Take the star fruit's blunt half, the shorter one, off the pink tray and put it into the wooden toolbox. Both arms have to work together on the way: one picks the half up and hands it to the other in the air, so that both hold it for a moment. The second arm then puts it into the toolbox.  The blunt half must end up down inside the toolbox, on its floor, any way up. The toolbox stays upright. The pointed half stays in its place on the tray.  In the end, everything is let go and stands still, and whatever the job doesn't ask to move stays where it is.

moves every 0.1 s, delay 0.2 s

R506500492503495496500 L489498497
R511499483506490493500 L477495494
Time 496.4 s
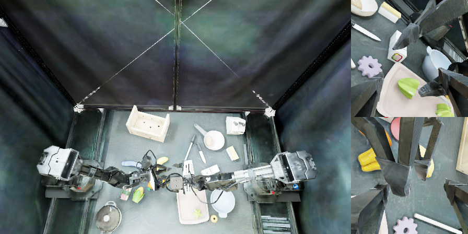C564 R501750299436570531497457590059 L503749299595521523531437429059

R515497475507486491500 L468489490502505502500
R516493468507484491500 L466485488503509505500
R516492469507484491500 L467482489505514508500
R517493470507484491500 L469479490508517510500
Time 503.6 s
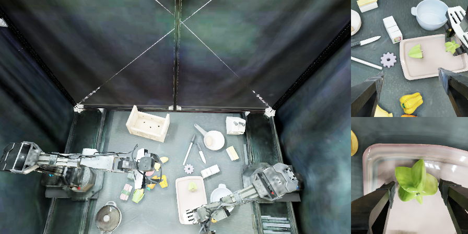C564 R532781255501600500403501475045 L492716294581559499499499400059

R500500500500500500484
R500500500500500500484
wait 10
R500487500
R500474500
R497458499496499509490
R492446496492498518490
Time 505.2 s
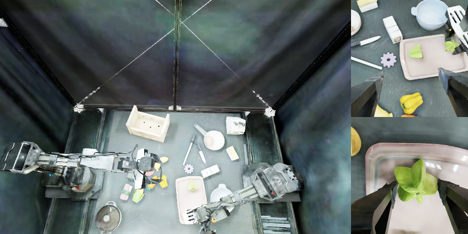C564 R533780256503600501403503474043 L492716294581559499499499400059

R492443497490498523490
R495446498490498523490
R491449506490501523490
R487451513491503522490
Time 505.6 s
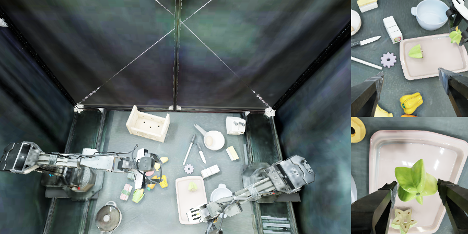C564 R531764255485599494405484473043 L492716294581559499499499400059

R479455525492507522490
R475458533493510522490
R470461539495511522490
R468462543496512521490
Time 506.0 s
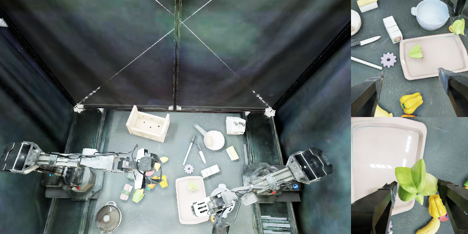C564 R527748260459590486412457478043 L492716294581559499499499400059

R470468540497511518490
R473473537498510516490
R475476533498509515490
R482482523499506510490
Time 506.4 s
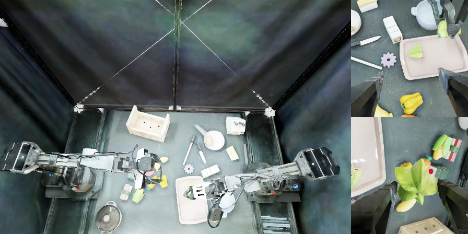C564 R517737274439578489422438490043 L492716294581559499499499400059

R483482522499506509490
R482481522499506510490
R480479523500506511490
R482480521500506510490
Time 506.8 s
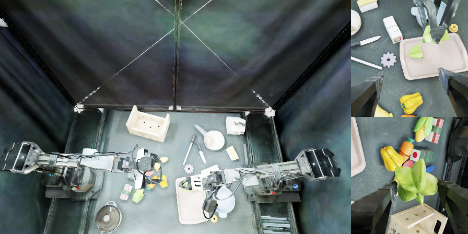C564 R511733282430571493429429496043 L492716294581559499499499400059

R485484515500504507490
R486485512499503506490
R487486511499503506490
R488487511499504506490
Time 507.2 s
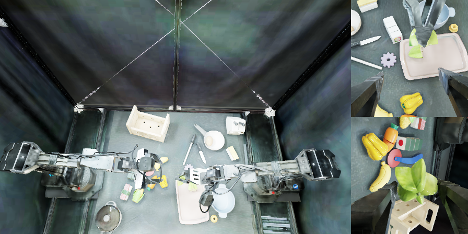C564 R508729288424565498435424498043 L492716294581559499499499400059

R488487510499503505490
R488487510499503505490
R489487510499503505490
R489487509500503505490
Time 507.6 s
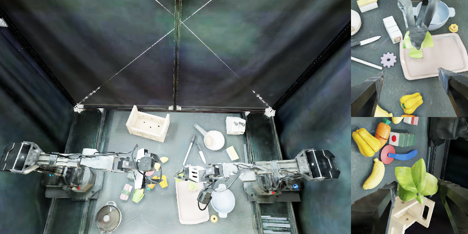C564 R506728291422562499438422499042 L492716294581559499499499400059

R491489507500502504490
R492491504499502503490
R493491504499502503490
R493491504499502503490
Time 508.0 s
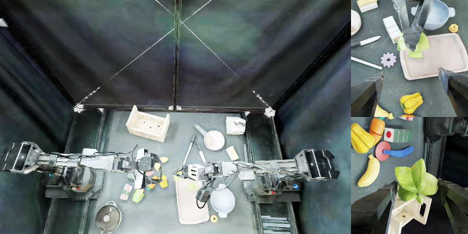C564 R504727293421561501439421499042 L492716294581559499499499400059

R494492503498501503490
R494492503498501503490
R495493503
R497496501
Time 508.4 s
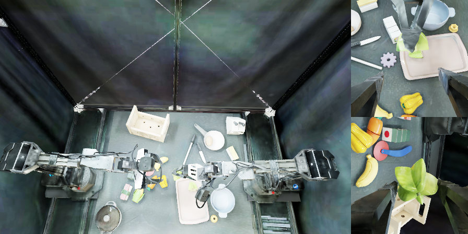C564 R504726293420560501440420500042 L492716294581559499499499400059

R499498500
hold
hold
hold
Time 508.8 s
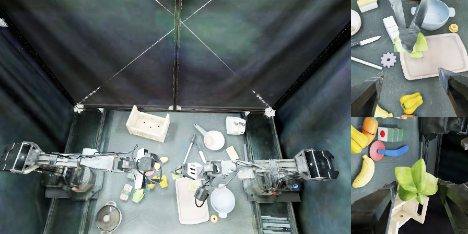C564 R503725294419559501441419501042 L492716294581559499499499400059

L512505499
L522509497
L520507497
L518507496
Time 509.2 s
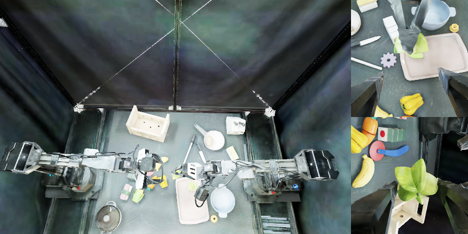C564 R503725294419559501441419501042 L494718294580560499499499400059

L517506497
L516506497
L514505498
L511503498
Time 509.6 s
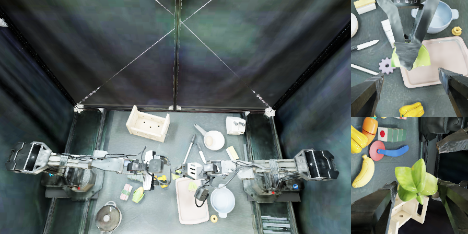C564 R503725294419559501441419501042 L500721293580560499499500400059

L509501498
L508502498
L508502498
L508502498
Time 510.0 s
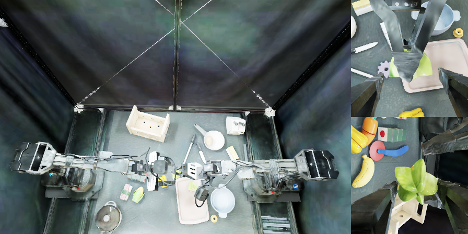C564 R503725294419559501441419501042 L503724293580560499499500400059

L507500498
L505499499
L503498499
L501497499
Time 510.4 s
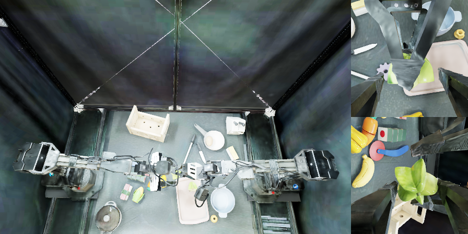C564 R503725294419559501441419501042 L506725293580560499499500400059

L501497499
L501497498
L501498499
L501497499
L500497499
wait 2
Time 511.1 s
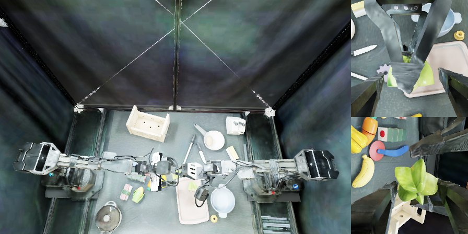C564 R503725294419559501441419501042 L506725292580559499499499400059

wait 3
L500499500500500499467
L500499500500500499467
L500499500500500500480
L500499499500501500484
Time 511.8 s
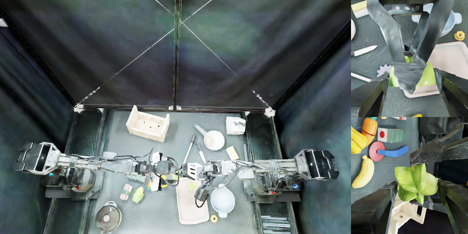C564 R503724293419558500442419501042 L506725293581559499499499400044

L500499499500501500485
L500500499501500500485
hold
hold
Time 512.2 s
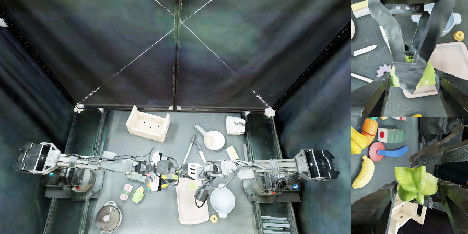C564 R503724293419558500442419501042 L506725293581559499499499400042

hold
hold
hold
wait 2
R500501501500501500517
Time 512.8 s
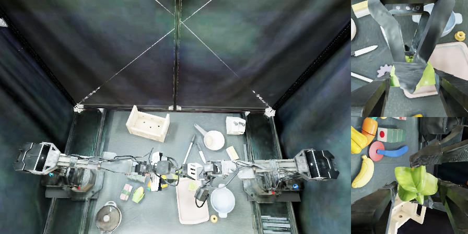C564 R503724293419558501442419501042 L506725293581559500500500400042

R499499501500501500517
R500501500500500499512
R500501496 L499501504
R500501495 L499501505
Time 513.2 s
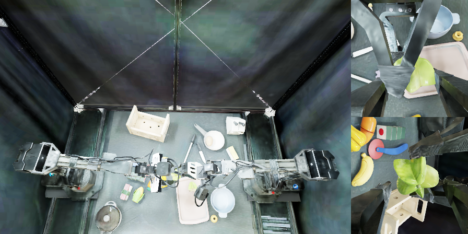C564 R503724295419558502442419502057 L506725291581559499498500400042

R499501496 L500500505
R499500496 L500500504
R511493496 L500500504
R523485498 L499501503
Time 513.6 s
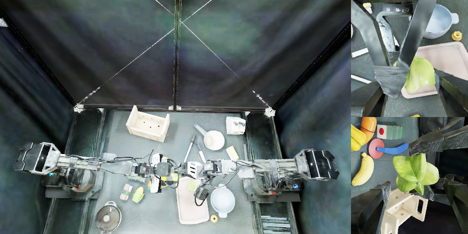C564 R503724295419558502442419502058 L506725291581559499498500400042

R533477498 L499501502
R537479499
R538481499
R526490500
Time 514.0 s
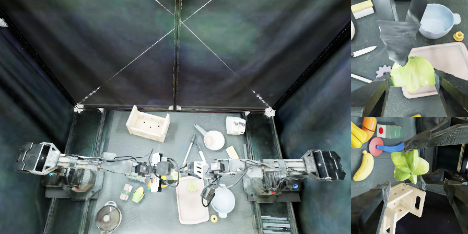C564 R509717294419558501442419501058 L506725292581559499499500400042

R524492500 L495501510498497503490
R527491500 L489502519496493505490
R521495500 L484504531495489508490
R511501501 L482503536495487509490
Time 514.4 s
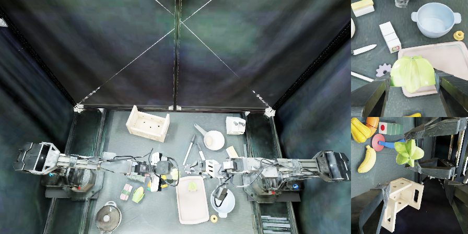C564 R519710293418558501442418501058 L505725293580560500501498400042

R504507501 L486502528496490508490
R503508501 L486500529496489507490
R503508501 L484501530494487508490
R502507501 L488500526496489506490
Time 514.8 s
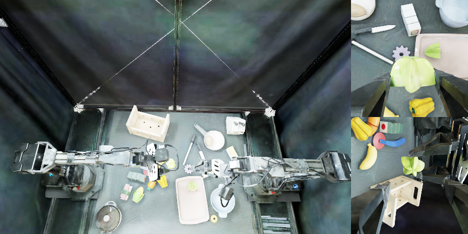C564 R522708293418557501443418501058 L499726305573568507515494401042

R501506501 L487500528495489507490
R501504501 L485501531495487508490
R501502501 L488500525496490507490
L487501527495489507490
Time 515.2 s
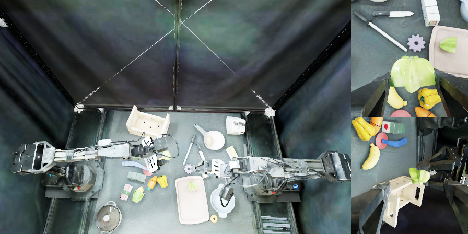C564 R523709293419558501442419501058 L494727314565575513530490405042

L485504530494487509490
L490505523495489507490
L488506526495488508490
L486506529494487509490
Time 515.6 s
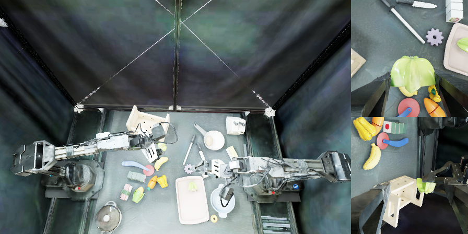C564 R523710293419559501441419501058 L489726324556581517545488412042

L490505523495490507490
L488506526494489507490
L486506529493487509490
L483507535492484510490
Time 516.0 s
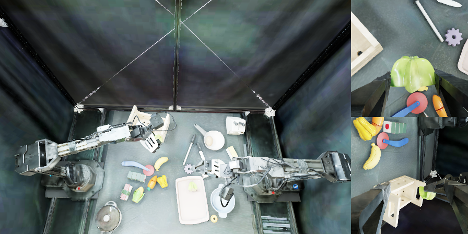C564 R523710293419559501441419501058 L484727333547586520558487420042

L481507538491482510490
L482507536491482510490
L482506536491483510490
L482508535491483510490
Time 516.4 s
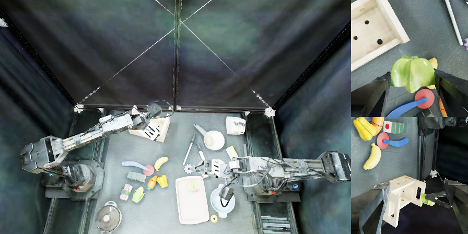C564 R523710293419559501441419501058 L478728345534592520574487435041

L481511534490483510490
L483516532489484511490
L485519528489486511490
L491515517492491508490
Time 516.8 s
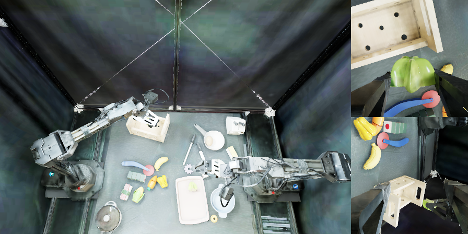C564 R523710293419559501441419501058 L472731357519597515588490454041

L494517511492493508490
L496519508492494508490
L496520507492495508490
L495514506494496506490
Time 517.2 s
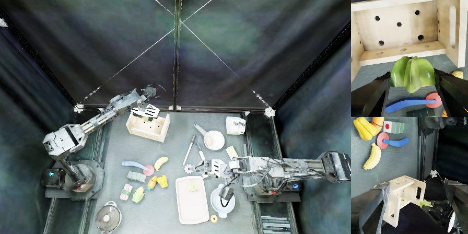C564 R523710293419559501441419501058 L468736364508599507594495466041

L496512504496497504490
L499511502497498503490
L500511501497499502490
L499511500498499502490
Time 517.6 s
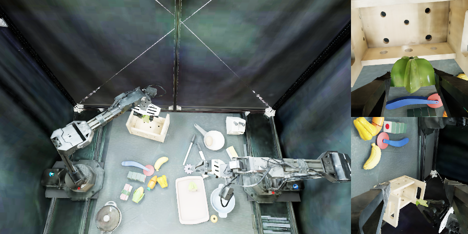C564 R523710293419559501441419501058 L467741366501600501595499470041

L499510501
L498511501498499502490
L497512499497499503490
L496510499497499503490
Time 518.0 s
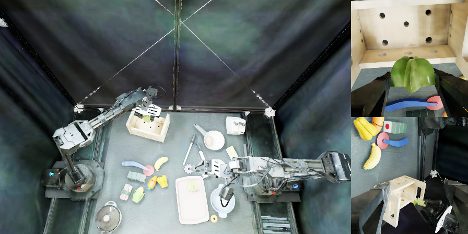C564 R523710293419559501441419501058 L468743367501600501596499471041

L497507498
L497506498
L497504498
L497504498
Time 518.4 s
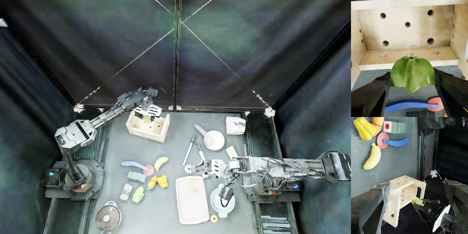C564 R523710293419559501441419501058 L467745367500600499596500472041

L497504498
L498503498
L498503498
L499502499
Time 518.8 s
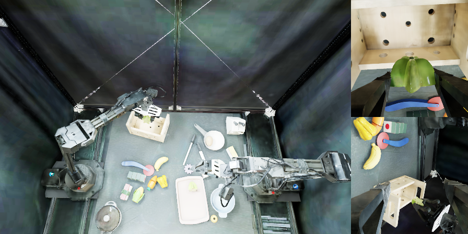C564 R523710293419559501441419501058 L467746367499600499596501472041

hold
hold
hold
hold
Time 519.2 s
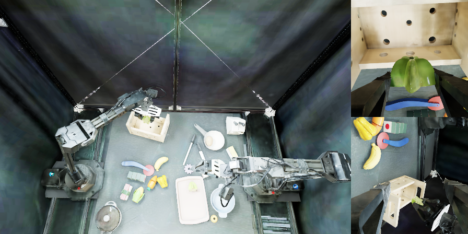C564 R523710293419559501441419501058 L467746366498600498596501472041

hold
L503514503
L506528507
L506526507
L503528505
L501533503
L501535502
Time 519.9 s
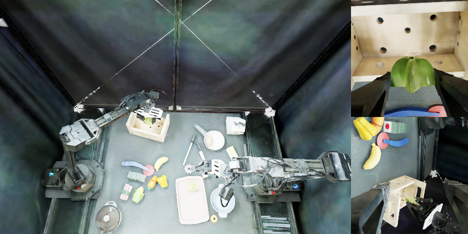C564 R523710293419559501441419501058 L468754368498600498596501472041

L501524502
L500520501
L500519501
L500519501
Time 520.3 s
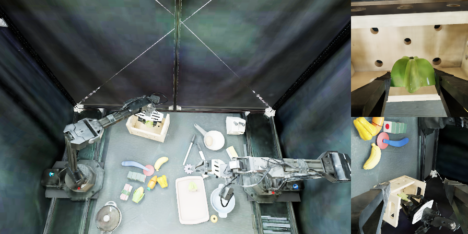C564 R523710293419559501441419501058 L469764368498600498596501472041

L500515502
L500511501
L500509501
L500509501
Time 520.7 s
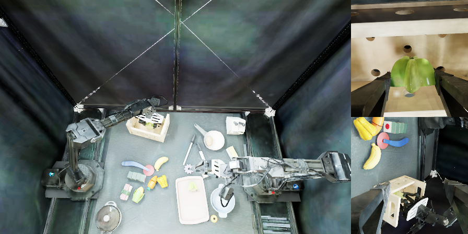C564 R523710293419559501441419501058 L469770368498600498596501472041

L500509501
L500509501
L500508501
L499505501
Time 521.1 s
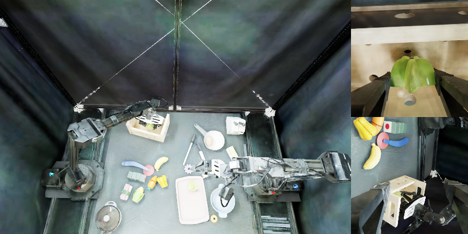C564 R523710293419559501441419501058 L469774368498600498596501473041

L500502500
hold
hold
hold
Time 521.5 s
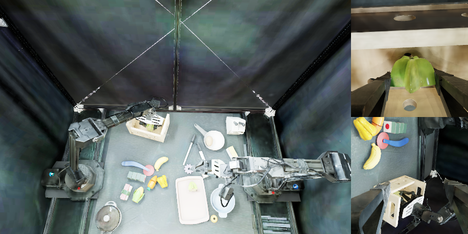C564 R523710293419559501441419501058 L469775368498600498596501473041

hold
L500501501501501500518
L500501501501500499517
L500500501501500500512
hold
L501498501
